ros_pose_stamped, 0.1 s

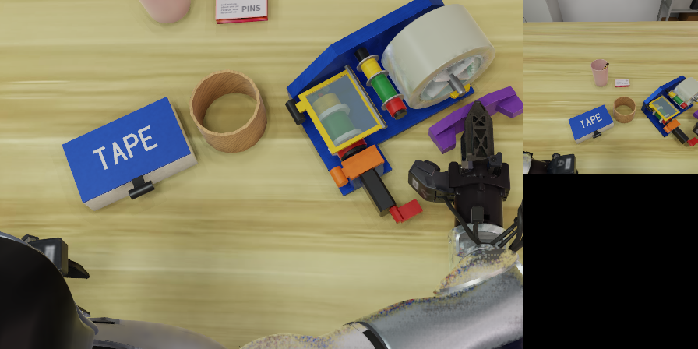R 324 -307 64, 99 -2 -12, -12 -1 -99, 34. L 114 119 85, -5 -57 -82, 96 20 -20, 40. Camera 1 -204 877, 30 15 -94, 6 -99 -14
right_pose: {position: {x: 0.3240, y: -0.3068, z: 0.0639}, orientation: {x: -0.529, y: 0.532, z: -0.475, w: 0.461}}
right_gripper: {position: 0.0338}
left_pose: {position: {x: 0.1138, y: 0.1186, z: 0.0852}, orientation: {x: 0.578, y: 0.758, z: -0.254, w: 0.164}}
left_gripper: {position: 0.0396}

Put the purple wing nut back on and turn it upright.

right_pose: {position: {x: 0.3289, y: -0.3077, z: 0.0669}, orientation: {x: -0.502, y: 0.513, z: -0.499, w: 0.485}}
right_gripper: {position: 0.0000}
left_pose: {position: {x: 0.1138, y: 0.1184, z: 0.0852}, orientation: {x: 0.578, y: 0.758, z: -0.254, w: 0.164}}
left_gripper: {position: 0.0400}
